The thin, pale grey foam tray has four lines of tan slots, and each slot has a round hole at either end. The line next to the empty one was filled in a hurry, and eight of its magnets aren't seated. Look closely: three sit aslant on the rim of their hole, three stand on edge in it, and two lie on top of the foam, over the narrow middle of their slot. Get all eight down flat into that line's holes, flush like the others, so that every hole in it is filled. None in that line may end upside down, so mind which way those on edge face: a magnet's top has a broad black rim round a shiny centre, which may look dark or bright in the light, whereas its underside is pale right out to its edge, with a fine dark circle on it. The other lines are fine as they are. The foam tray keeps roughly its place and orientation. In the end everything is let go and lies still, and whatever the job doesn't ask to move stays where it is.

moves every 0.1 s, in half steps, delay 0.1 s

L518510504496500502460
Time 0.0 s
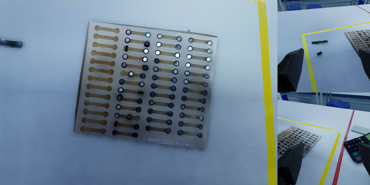C583 R569664254462526589592503539080e556672188 L429667251532528591595497468080e448675186

L534520509495500503460
L562534515488500506460
L578542520484502508460e536498474
L599552525480502510465e540496473
L612558529480504510481
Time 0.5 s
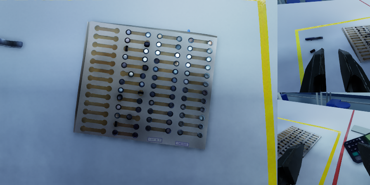C583 R569664254462526589592503539080e556672188 L441675254530537588595497469002e448672184

L620560532480504510500
L640554531483510502500
L633544534491500491500
L611546523486494491500
L582542511484494495500
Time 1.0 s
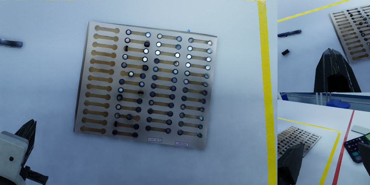C583 R569664254462526589592503539080e556672188 L465687263527550582594504466000e431657183

L566546497479498499500
L539534489484500499500
L521520489491502500500
L504510491
L503502496
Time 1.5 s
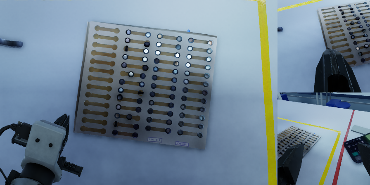C583 R569664254462526589592503539080e556672188 L473692263527557578594501466000e430665195

hold
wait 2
L528510497486496503500
L553524493471490509500
L591540480451490510500
L604562462437492517500
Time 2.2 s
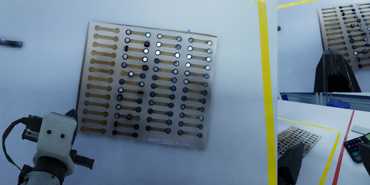C583 R569664254462526589592503539080e556672188 L480694265519564574597500476000e435669208

L596566459435496518500
L581562460440496520500e495368751
L529572460447488519500e493378677
L505580457451482514500
L480560474468484512500
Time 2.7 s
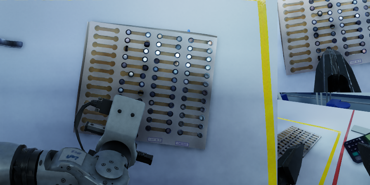C583 R569664254462526589592503539080e556672188 L496703260511587549597501476000e443664241

L495520494488494504500
L503500505
L505494509
L504494512
L504494512
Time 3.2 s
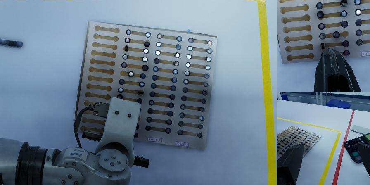C583 R569664254462526589592503539080e556672188 L495707258508590543598502478000e444663243

L504494507
L503496505
L502496504
hold
hold
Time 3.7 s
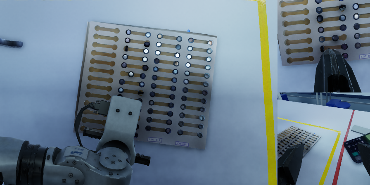C583 R569664254462526589592503539080e556672188 L496706259509589544598501478000e444663243

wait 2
L499510503
L498520505
L491518505
L481512503
L479502502
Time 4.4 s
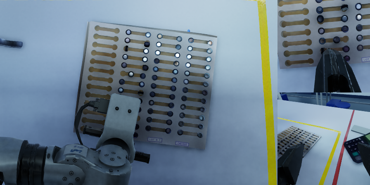C583 R569664254462526589592503539080e556672188 L495708260508589544598501479000e443662243

L482496500
L486492498
L481492499
L487500500
L495508498
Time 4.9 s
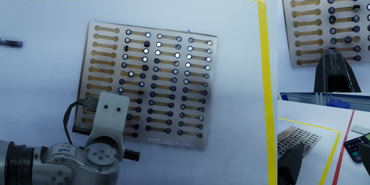C583 R569664254462526589592503539080e556672188 L490707261508589545598502479000e440660242

L501512497
L496514497
L503510496
L507506496
L504496498
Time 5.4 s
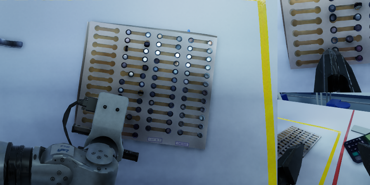C583 R569664254462526589592503539080e556672188 L492708260510589544598500478000e440661241

L496484500
L504482507
L513482511
L518496518
L518504522
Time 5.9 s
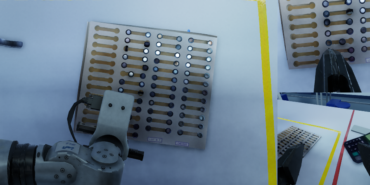C583 R569664254462526589592503539080e556672188 L495706261510590543598499478000e442663241

L508514520
L502520508
L501516502
L504512500
L521506496
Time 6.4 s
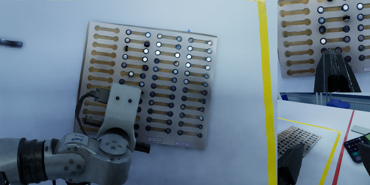C583 R569664254462526589592503539080e556672188 L496708264508589544598501479000e445666241

L535504493
L521498498
L497494504
L492500502
L502506499
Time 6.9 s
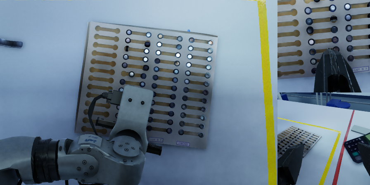C583 R569664254462526589592503539080e556672188 L500708263509589544598501479000e449667242

L508508498
L506508499
L500494500
L497484499
L490480512e492494502
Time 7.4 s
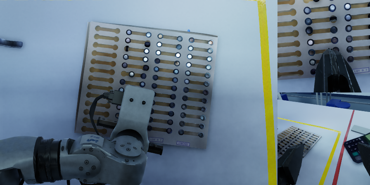C583 R569664254462526589592503539080e556672188 L501708264508589544598502479000e449668242

L487480523
L475488542
L467496553
L471502553
L476510544
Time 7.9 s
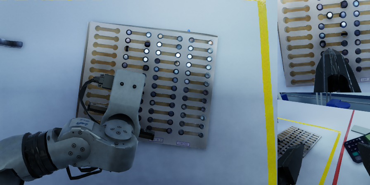C583 R569664254462526589592503539080e556672188 L496705272508589545598501479000e448669240

L485510524
L489504513
L496500505
L496500505
L497500504
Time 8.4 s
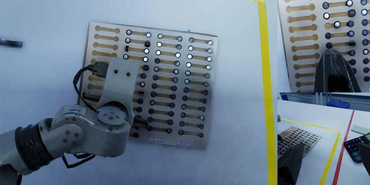C583 R569664254462526589592503539080e556672188 L495707274509590543598500479000e447668240

L497500504
hold
hold
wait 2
L500506500497500499500
L502512499
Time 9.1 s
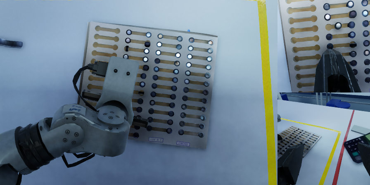C583 R569664254462526589592503539080e556672188 L495707275509590544598501479000e447668240

L501512497
L501512493
L502510487
L502508486
L503494489
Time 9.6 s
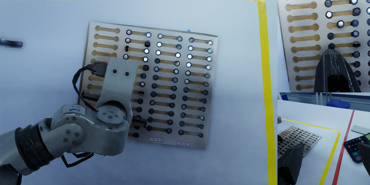C583 R569664254462526589592503539080e556672188 L494709274508590543598501479000e448668240

L503482494e507506496
L521480505e527506508
L541480515
L555498519
L551510521
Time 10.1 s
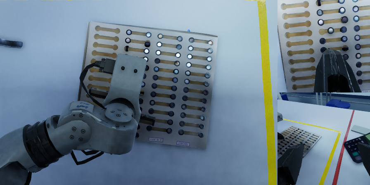C583 R569664254462526589592503539080e556672188 L500705277509589544598501479000e452669242

L532514510
L512510505e522506500
L502506499e509508495
hold
hold
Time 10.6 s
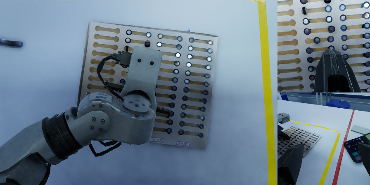C583 R569664254462526589592503539080e556672188 L504707278508590543598501479000e458669243

hold
hold
hold
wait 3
L501506497
L503512494
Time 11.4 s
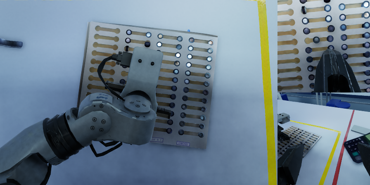C583 R569664254462526589592503539080e556672188 L504707278508590543598501479000e458670243

L502510486
L500506478
L500498478e503518480
L499492480e504516482
L495488487
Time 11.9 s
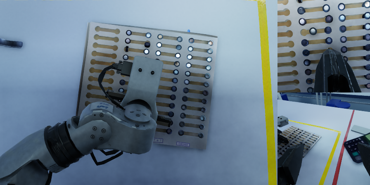C583 R569664254462526589592503539080e556672188 L504708274508590542598501480000e458672240

L498486488
L501496493
L502508495
L500512496
L499514498
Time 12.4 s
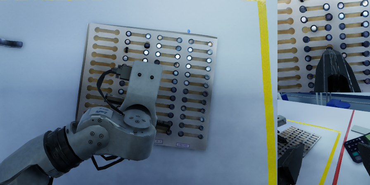C583 R569664254462526589592503539080e556672188 L504708273508590543598501479000e458673239

L500510504
L500508509
L501494506
L501482502
L507478510
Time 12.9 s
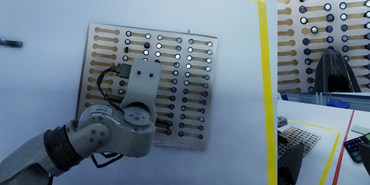C583 R569664254462526589592503539080e556672188 L503708274507590543598502480000e459672240

L515478524
L520488543
L521498554
L521508550e540482520
L516514544e538488512
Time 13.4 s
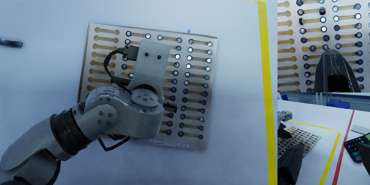C583 R569664254462526589592503539080e556672188 L508705282509590543598501479000e462669245

L503518528
L493518517
L493512508
L491510505
L492506502e504508491
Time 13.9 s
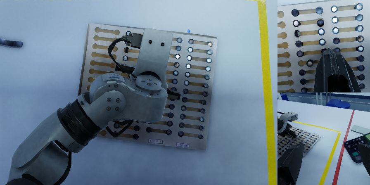C583 R569664254462526589592503539080e556672188 L509708286509590542598500479000e466669245

L489506501e504510491
L493490504
L498480501
L490478494
L490478485
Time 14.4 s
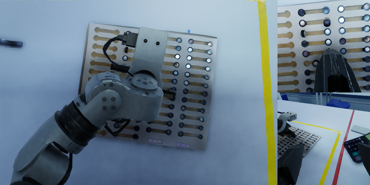C583 R569664254462526589592503539080e556672188 L506707286507590543598502480000e465670243

L487490480
L481500481e491520478
L490510485e499518480
L495512498
L496506505
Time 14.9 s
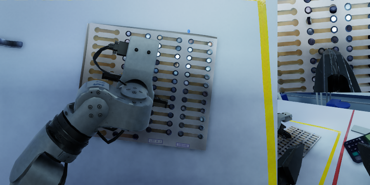C583 R569664254462526589592503539080e556672188 L503708283508590542598501480000e463673240

L496506502
L479504502
L464500505
L476492501
L500488496
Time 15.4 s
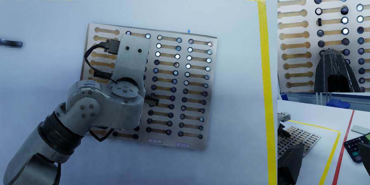C583 R569664254462526589592503539080e556672188 L498709284507590543598502480000e461673240

L504496495e512504496
L503504496e508506494
L496506500
L493504504
L496492502
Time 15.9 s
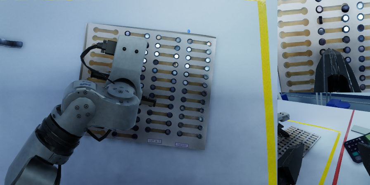C583 R569664254462526589592503539080e556672188 L498709283509590542598500479000e461674239

L502480499
L499476512
L500476525
L494488539
L488498547
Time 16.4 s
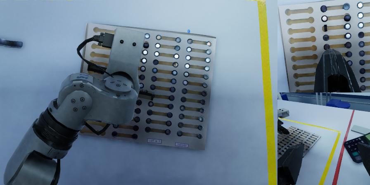C583 R569664254462526589592503539080e556672188 L497705287509590543598501479000e461672242

L486506548e506474529
L486512543e508476523
L489510526
L498502513
L497498504
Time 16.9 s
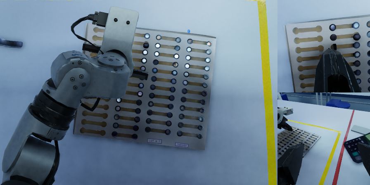C583 R569664254462526589592503539080e556672188 L495707294509591542598500479000e462668246

L499496503
L500496504
L502496504
hold
hold
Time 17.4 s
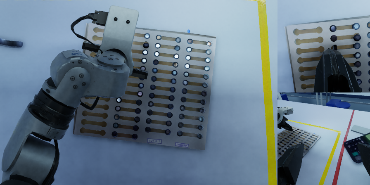C583 R569664254462526589592503539080e556672188 L495707294509590542598500479000e461667246

hold
L496498505
L492498506
L494506505
L498516501
L510514497
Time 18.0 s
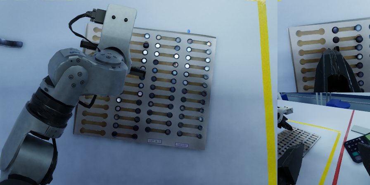C583 R569664254462526589592503539080e556672188 L494707295509590542598500478000e461667246

L516508496
L518502495
L520498494
L519494497
L521492498
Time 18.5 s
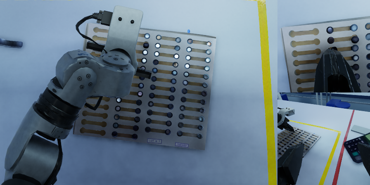C583 R569664254462526589592503539080e556672188 L497708295508590543598502479000e463667246

L516500496
L510508497
L505510497
L501514497
L495510498
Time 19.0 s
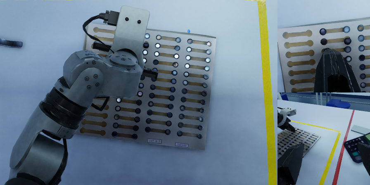C583 R569664254462526589592503539080e556672188 L499708295509590543598501478000e464667247

L490510498
L492498497
L498486496
L519480497
L541480497
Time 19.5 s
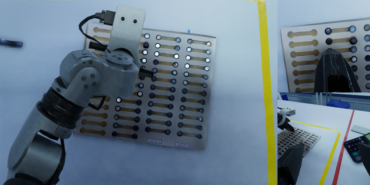C583 R569664254462526589592503539080e556672188 L498707295507590543598502479000e465667247

L550494496
L547508496
L528516501
L513520504
L503516505
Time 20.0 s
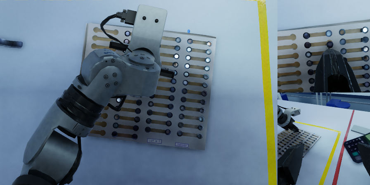C583 R569664254462526589592503539080e556672188 L506707295509590542598500479000e470665248

L501512506
L502506508
L503504510
L502494504
L502484499
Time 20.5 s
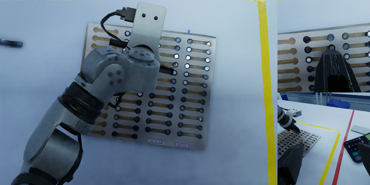C583 R569664254462526589592503539080e556672188 L506709297508590542598501479000e469665248

L493472481504504498540
L483464464507508496540
L472460447514516493540
L464454440518518491540
L462450436521520489537e444544444
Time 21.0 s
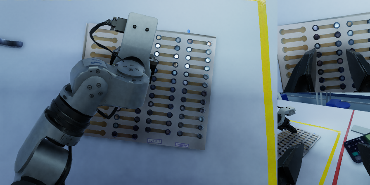C583 R569664254462526589592503539080e556672188 L499703289510588547597503475057e463670243

L463448434521522489523
L467456441520520490508
L472462447518518491500
L488476468510512493500e459500478
L496488484504506495500e474494493
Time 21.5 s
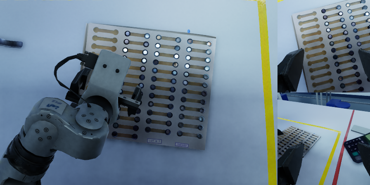C583 R569664254462526589592503539080e556672188 L491695278521579557593502463079e453676233

L505500493
L509502491
L503502494
L502502495
L502504495
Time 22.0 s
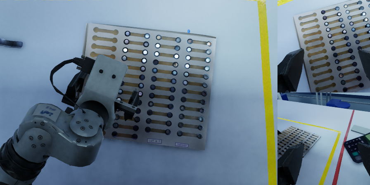C583 R569664254462526589592503539080e556672188 L492694278522579557593501462079e450675233

L502504495
hold
hold
hold
hold
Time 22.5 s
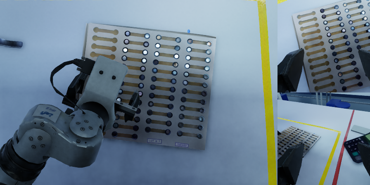C583 R569664254462526589592503539080e556672188 L492695277522579557593501462079e450675233

hold
hold
hold
hold
hold
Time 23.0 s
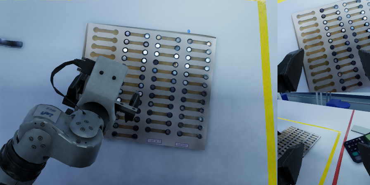C583 R569664254462526589592503539080e556672188 L492695277523579557593501462079e450675232

hold
hold
hold
hold
hold
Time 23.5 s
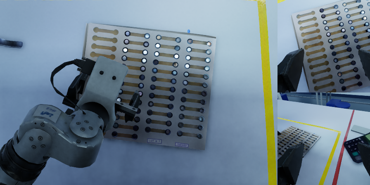C583 R569664254462526589592503539080e556672188 L492695277523579557593500462079e450675232

done
